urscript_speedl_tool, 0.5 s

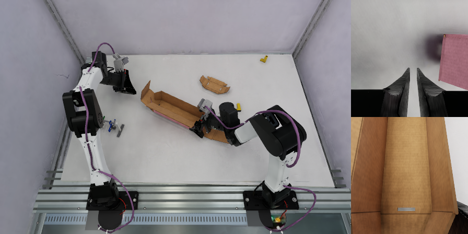R 54 924 505, -82 34 46, 48 -1 88, 78. L -233 879 651, 66 69 31, 75 -55 -36, 9. Camera 946, -3 87 50, 100 4 0

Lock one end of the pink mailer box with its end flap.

speedl(in_tool([0.000, 0.000, 0.000, 0.00, 0.00, 0.00]), a=5) # right
rq_move(40) # right
speedl(in_tool([0.045, 0.104, -0.064, 0.59, -0.12, 0.39]), a=5) # left
rq_move(255) # left
